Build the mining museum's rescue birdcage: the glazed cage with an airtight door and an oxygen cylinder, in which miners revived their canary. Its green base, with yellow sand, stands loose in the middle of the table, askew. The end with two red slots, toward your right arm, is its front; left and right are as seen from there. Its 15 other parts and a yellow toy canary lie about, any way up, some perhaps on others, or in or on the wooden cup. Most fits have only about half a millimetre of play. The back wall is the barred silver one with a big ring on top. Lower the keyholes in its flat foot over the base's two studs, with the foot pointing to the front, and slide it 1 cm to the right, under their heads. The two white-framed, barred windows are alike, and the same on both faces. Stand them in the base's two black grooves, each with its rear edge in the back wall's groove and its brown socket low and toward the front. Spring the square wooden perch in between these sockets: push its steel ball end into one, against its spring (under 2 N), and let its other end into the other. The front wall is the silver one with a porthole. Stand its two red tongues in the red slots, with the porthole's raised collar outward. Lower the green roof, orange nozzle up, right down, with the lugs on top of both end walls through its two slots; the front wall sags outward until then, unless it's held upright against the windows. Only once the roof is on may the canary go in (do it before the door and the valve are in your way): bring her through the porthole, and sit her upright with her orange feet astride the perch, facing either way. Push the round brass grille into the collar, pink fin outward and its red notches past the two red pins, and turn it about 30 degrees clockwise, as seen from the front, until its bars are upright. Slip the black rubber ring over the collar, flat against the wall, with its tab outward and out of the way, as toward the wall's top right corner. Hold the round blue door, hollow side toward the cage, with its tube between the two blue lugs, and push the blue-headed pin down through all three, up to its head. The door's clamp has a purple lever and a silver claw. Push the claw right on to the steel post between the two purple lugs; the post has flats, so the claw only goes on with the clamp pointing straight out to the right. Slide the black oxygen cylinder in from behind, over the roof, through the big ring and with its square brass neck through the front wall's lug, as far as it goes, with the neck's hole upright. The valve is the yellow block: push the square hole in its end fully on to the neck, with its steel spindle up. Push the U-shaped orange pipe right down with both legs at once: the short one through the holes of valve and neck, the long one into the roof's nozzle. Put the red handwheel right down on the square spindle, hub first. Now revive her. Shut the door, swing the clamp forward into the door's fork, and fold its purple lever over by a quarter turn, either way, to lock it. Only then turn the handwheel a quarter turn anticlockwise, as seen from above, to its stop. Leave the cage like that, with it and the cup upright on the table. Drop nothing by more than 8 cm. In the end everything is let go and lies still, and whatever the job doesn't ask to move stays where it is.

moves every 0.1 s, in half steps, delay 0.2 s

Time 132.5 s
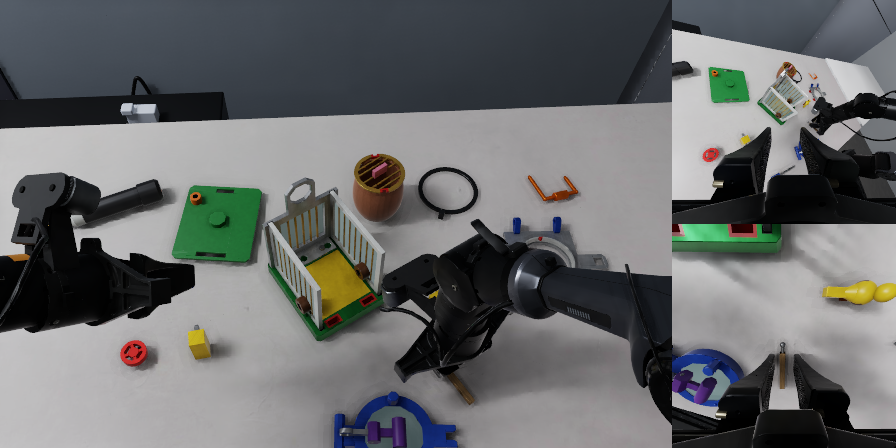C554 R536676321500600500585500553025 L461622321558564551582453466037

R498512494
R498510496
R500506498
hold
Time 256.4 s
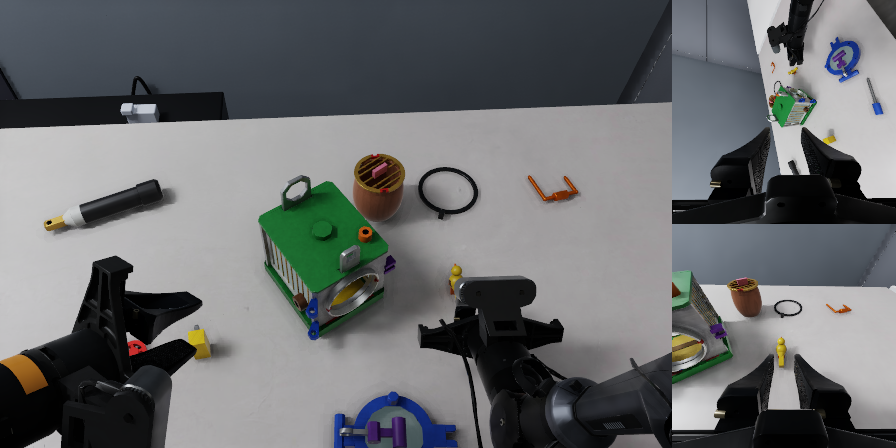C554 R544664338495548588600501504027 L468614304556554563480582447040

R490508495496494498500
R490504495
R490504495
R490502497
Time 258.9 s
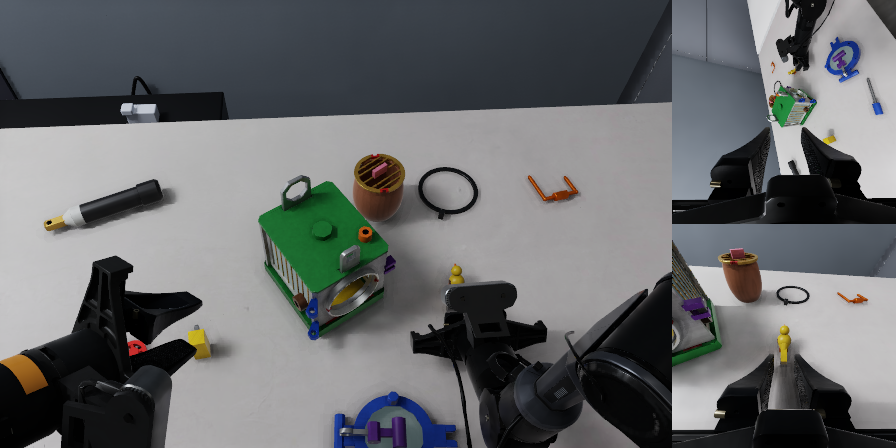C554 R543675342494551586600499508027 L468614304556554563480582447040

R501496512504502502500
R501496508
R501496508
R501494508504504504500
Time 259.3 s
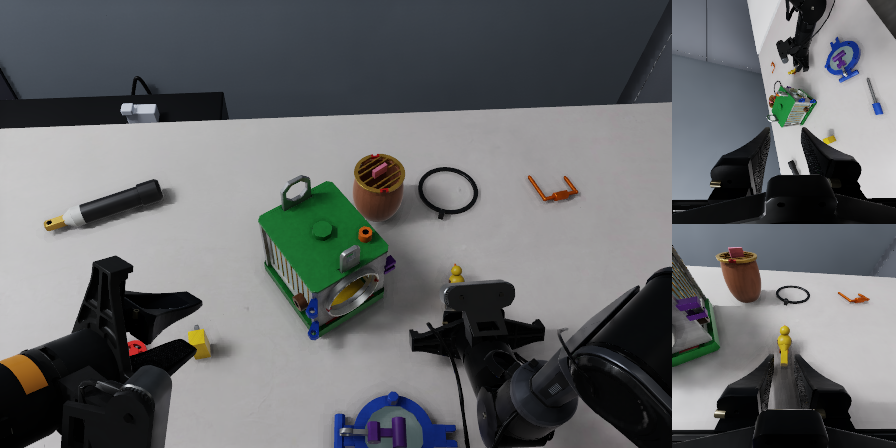C554 R543675343494551586600499507027 L468614304556554563480582447040

R501494508504504504500
R501494508
R502496504
hold
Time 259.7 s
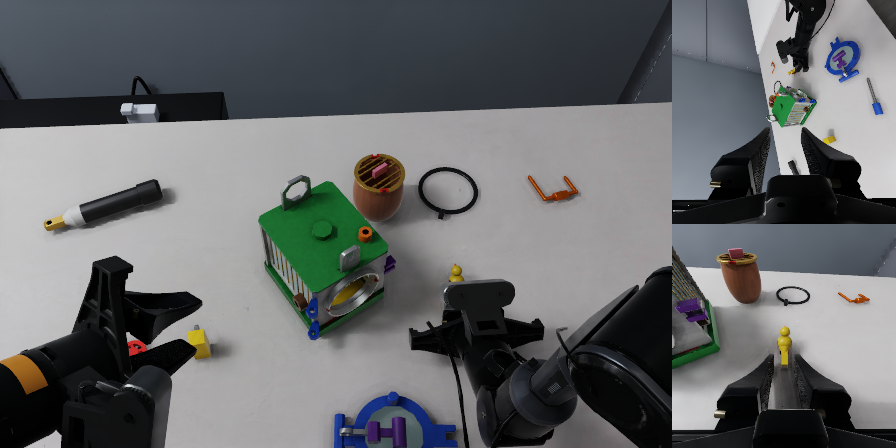C554 R543675343494550586600499507027 L468614304556554563480582447040

hold
hold
hold
R500500500500500500473
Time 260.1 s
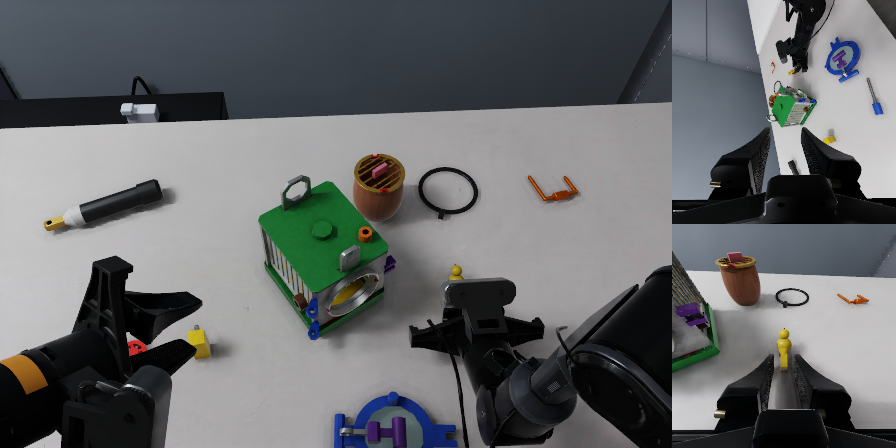C554 R543675344494549587600500506027 L468614304556554563480582447040

R500500500500500500473
R500500500500500500487
R500500500500500500493
R500500500500500500493
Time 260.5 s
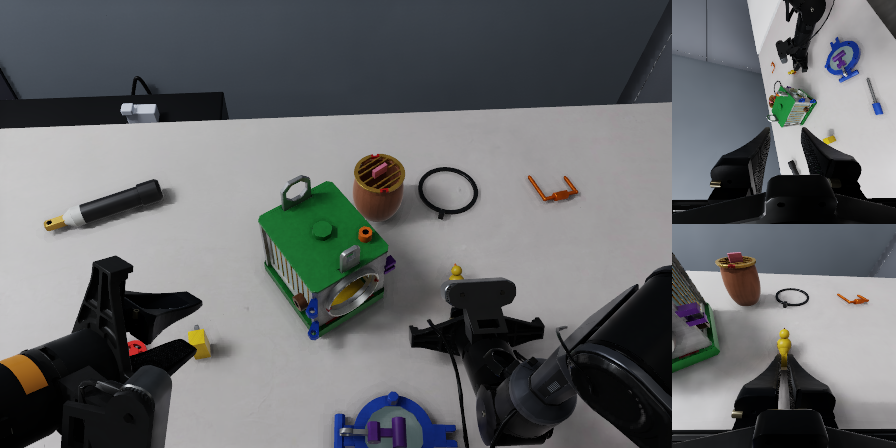C554 R543675344494549587600500506008 L468614304556554563480582447040

R500500500500500500493
R500492500
R500484500
R493464493500494498493
R485448485500490498493
R467450463498478498493
R452462444498468496493
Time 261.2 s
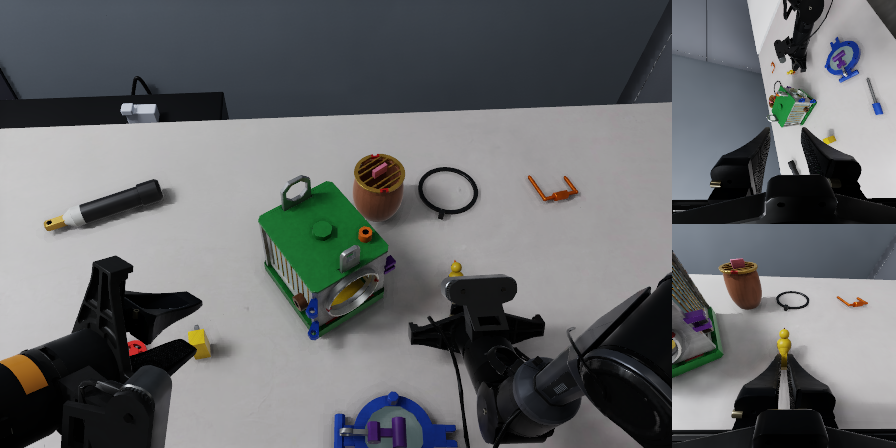C554 R542671344493548587600501507008 L468614304556554563480582447040

R458478449496472496493
R452478446498468496493
R446474442498464496493
R454476448498468496493
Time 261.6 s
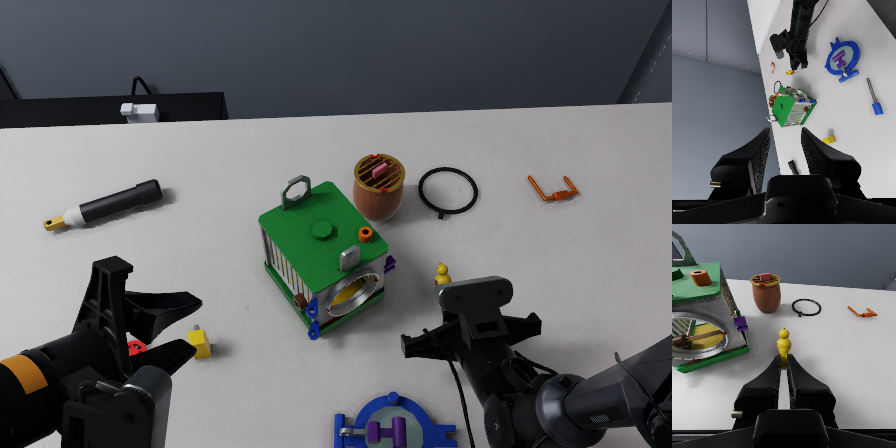C554 R536665338483548586598501519008 L468614304556554563480582447040

R450476446498464496493
R445474439498462496493
R454478446498466496493
R454482450498468494493
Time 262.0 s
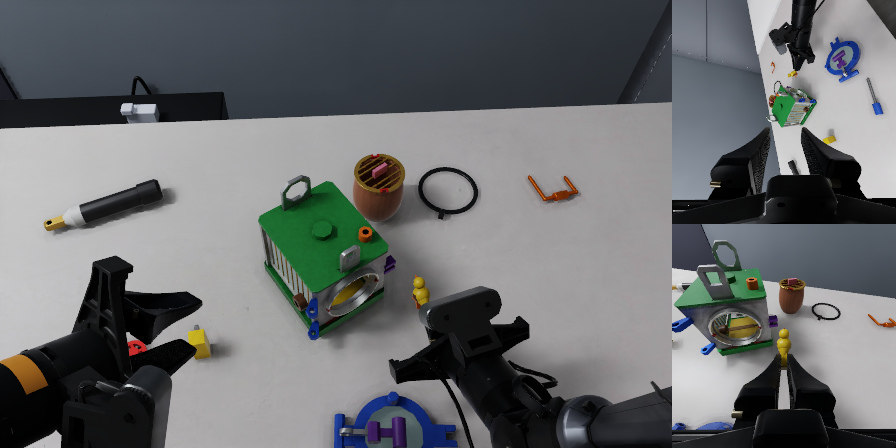C554 R528661331469548582594502535008 L468614304556554563480582447040

R455484456500468494493
R461488461500472496493
R465496483500480496493
R474506500500488498493
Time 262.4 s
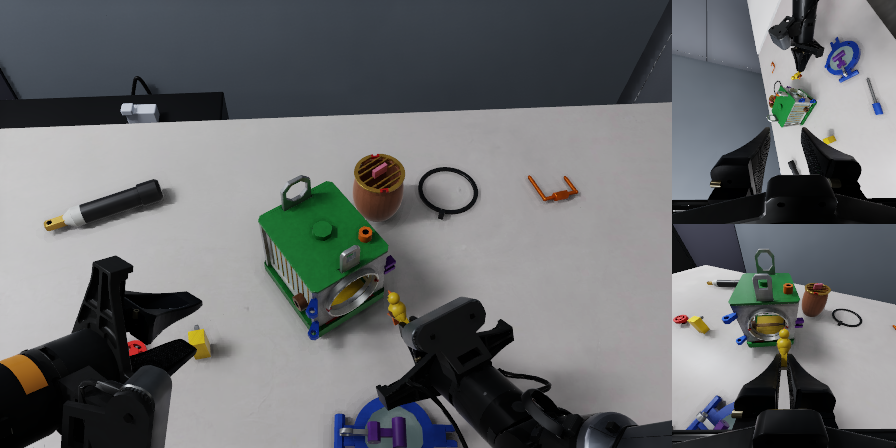C554 R521657324457549576587501549008 L468614304556554563480582447040

R477508510500494498493
R481510513
R487506511
R489504511
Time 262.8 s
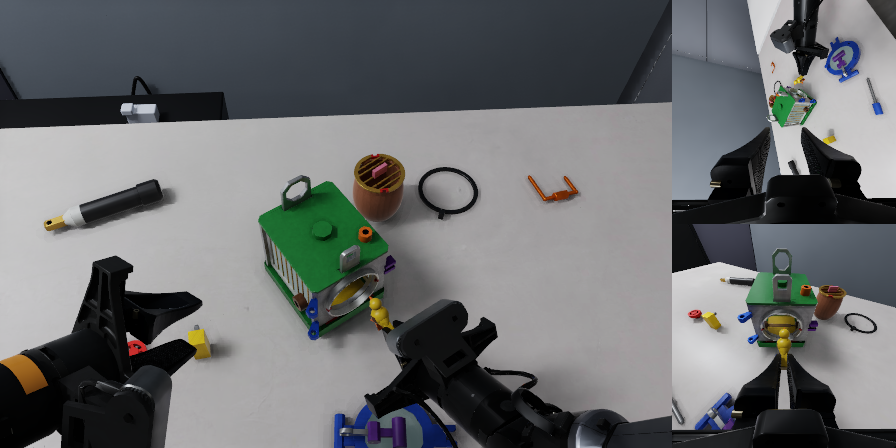C554 R517658324453549573584500555008 L468614304556554563480582447040

R491504511
R489504513
R489506513
R489504511
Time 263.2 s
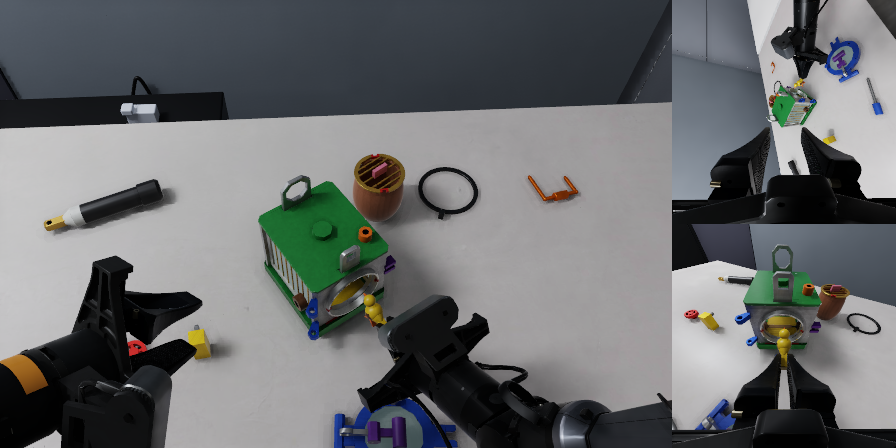C554 R515659326453550573584500554008 L468614304556554563480582447040

R494500506
R496498502
R498496502
R498496502
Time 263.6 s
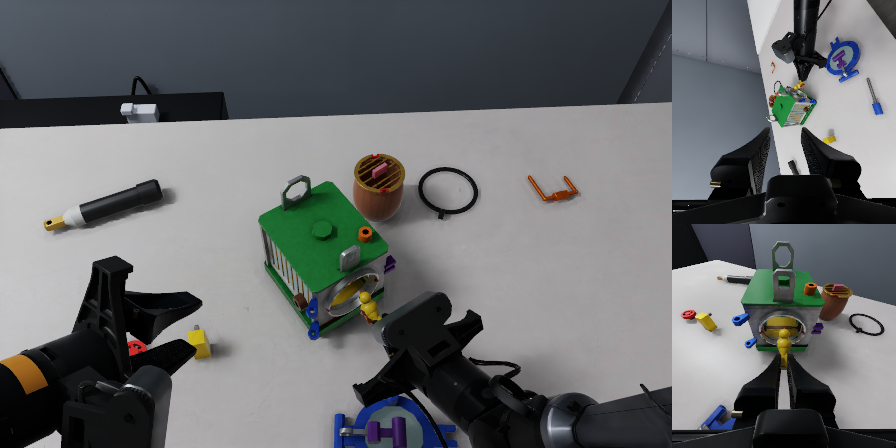C554 R514660327453550573584500555008 L468614304556554563480582447040

R498498502
hold
hold
hold
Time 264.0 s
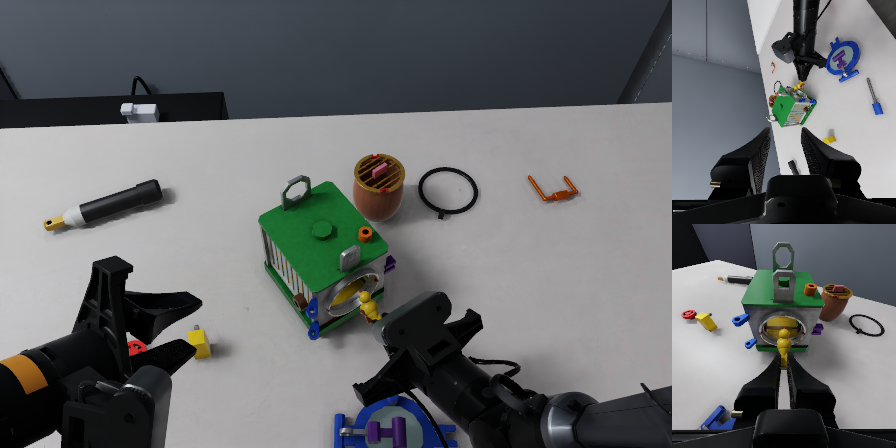C554 R514660327452550573584499555008 L468614304556554563480582447040

hold
hold
R493502507500498500493
R489504517498498498493
R480506528498496498493
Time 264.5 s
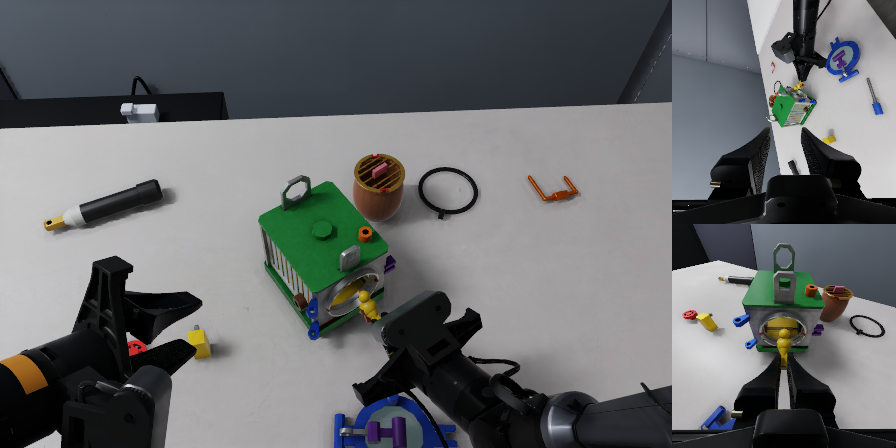C554 R514660328452549573583499555008 L468614304556554563480582447040

R475510534496496496493
R473516536494496496493
R473518538494496496493
R473516536494498498493
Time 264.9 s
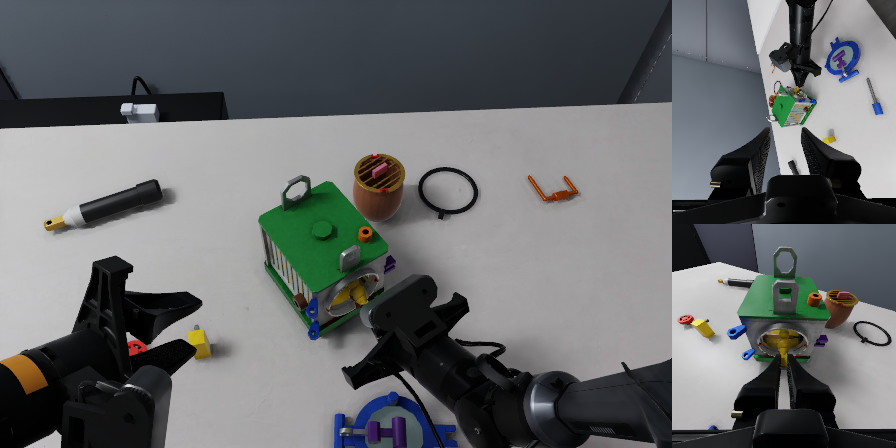C554 R510660333451549572582499557008 L468614304556554563480582447040

R475514532
R484512521
R489512517
R489512513
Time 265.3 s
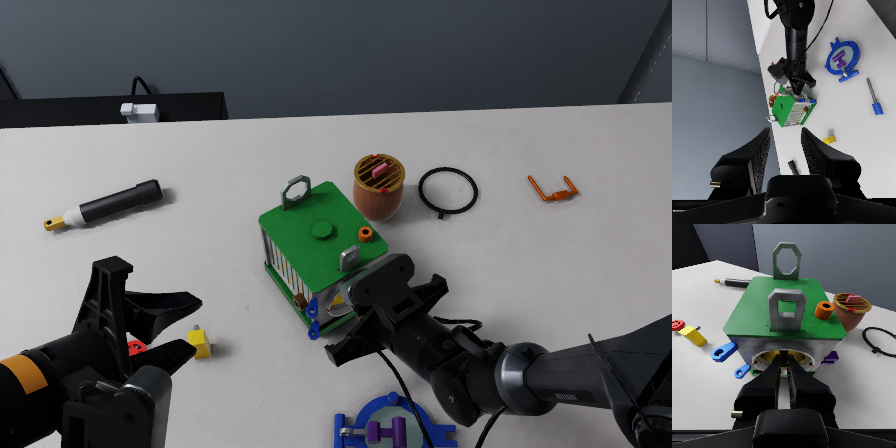C554 R505662340451550571582499557008 L468614304556554563480582447040

R491510511
R494514506
R498518504
R498520500
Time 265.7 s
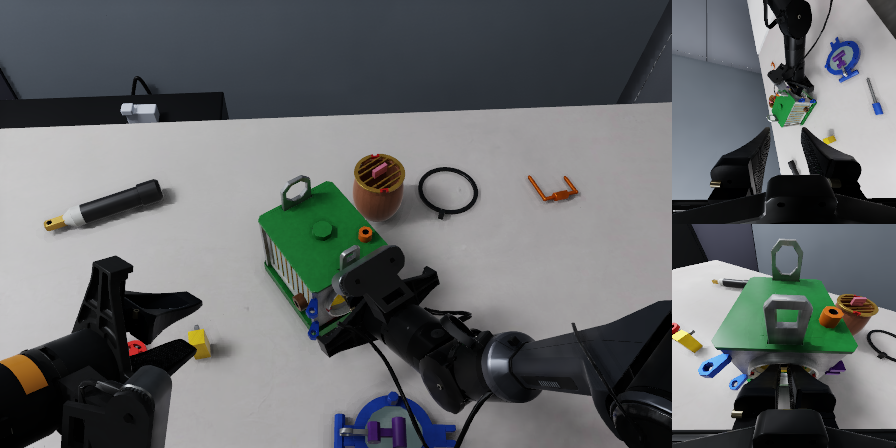C554 R504663342451550571582500557008 L468614304556554563480582447040

R500516500
R500510500
R498504500
R500504500
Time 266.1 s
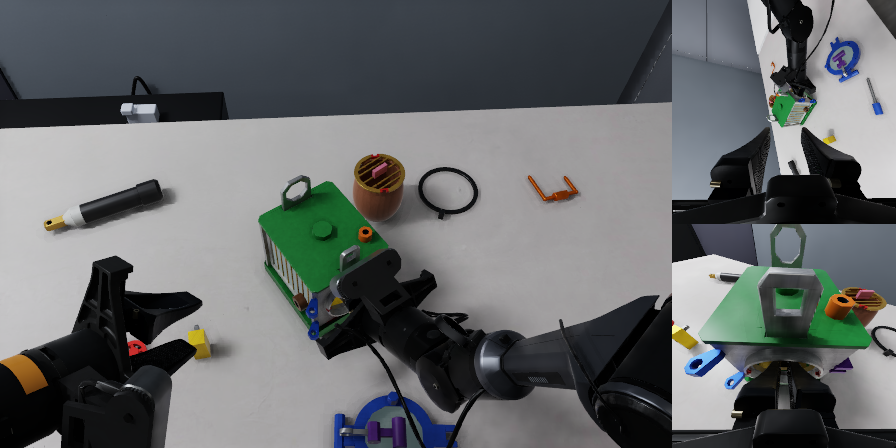C554 R503666343451552570582500557008 L468614304556554563480582447040

R500504498
R500504498
R500504498
R500504498
R500504498
R500504498
R500504498
R500504498
R500504498
R500502498
R500500498
R502498496
R502498496
R502500496
R502502496
R502504496
R502504496
R502504496
R502504496
R502504496
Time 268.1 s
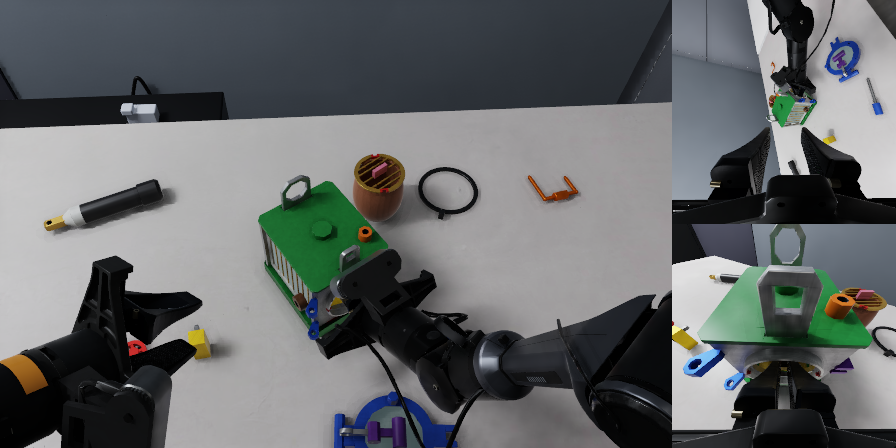C554 R503666343451551570582500557008 L468614304556554563480582447040

R502504496
R502504496
R502504496
R500504496
R500504496
R500504496
R500502496
R500502498
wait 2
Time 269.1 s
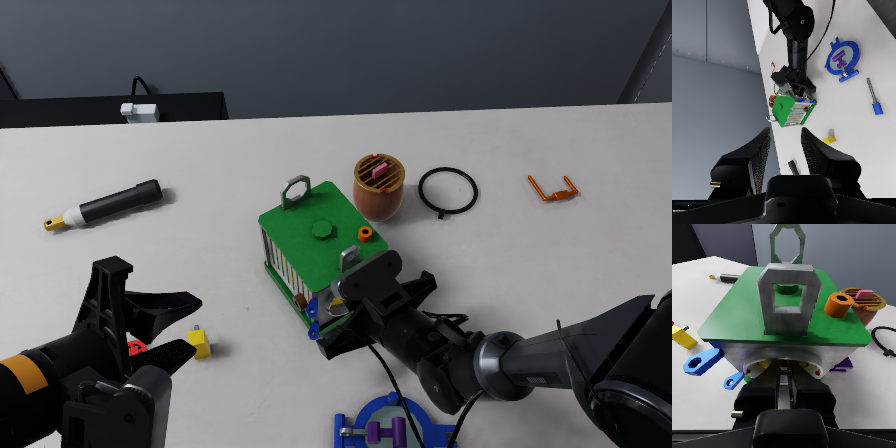C554 R503666343451551571582500557008 L468614304556554563480582447040

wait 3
R500502498500498498514
R500502498500500498510
R500502498500500500506
R500496504
R500494506
R500494506
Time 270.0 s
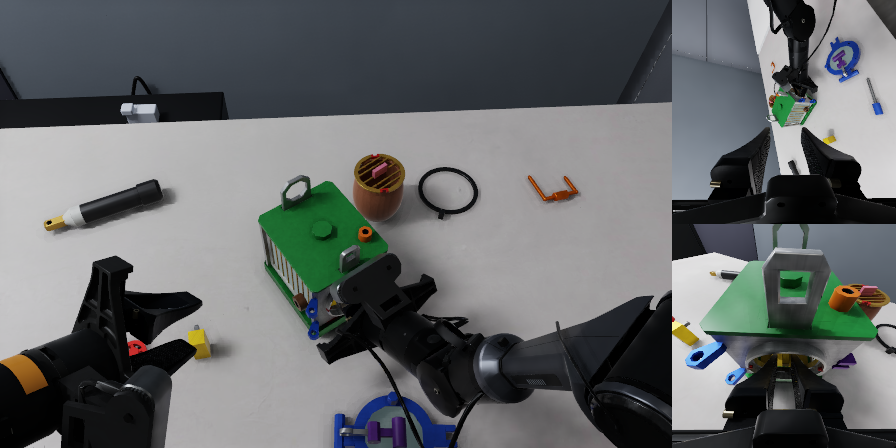C554 R504667342451553570582500558018 L468614304556554563480582447040

R504488498
R511480491
R522470472
R530458456
R537454443
R541454437
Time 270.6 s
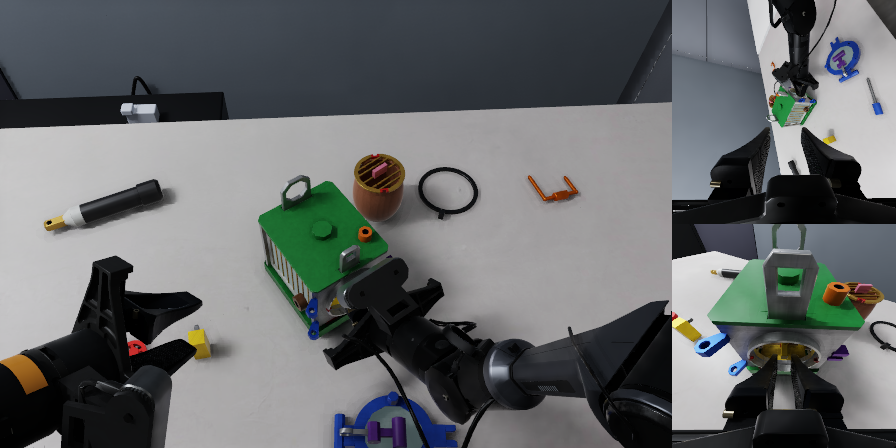C554 R506666339451553569582499558018 L468614304556554563480582447040

R541440439504500504500
R541426443506500506500
R522402470507500515500
R506384496508500521500
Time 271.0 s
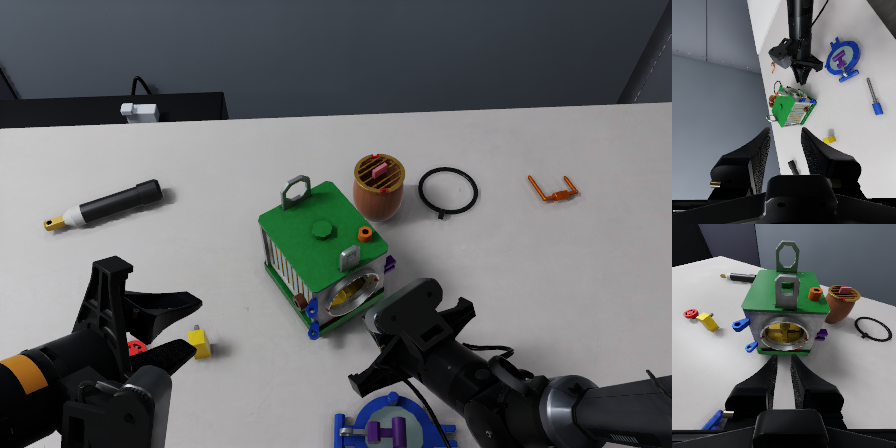C554 R513658328451552570582500558018 L468614304556554563480582447040

R496370520508500521500
R495362532506500521500
R494376556499502510500
R496396574490504501500
